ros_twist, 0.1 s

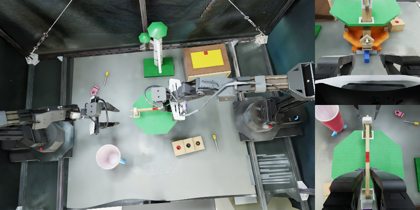R 46 -40 198, 0 54 -84, 100 0 -1, 7. L 46 152 126, -3 -87 -50, -100 3 1, 45. Camera -184 -12 1019, 28 -1 -96, -9 -100 -1

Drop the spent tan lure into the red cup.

right_twist: {linear: {x: 0.000, y: 0.000, z: 0.000}, angular: {x: 0.00, y: 0.00, z: 0.00}}
right_gripper: {position: 0.000}
left_twist: {linear: {x: -0.004, y: -0.053, z: -0.025}, angular: {x: 0.10, y: 0.03, z: -0.01}}
left_gripper: {position: 0.044}
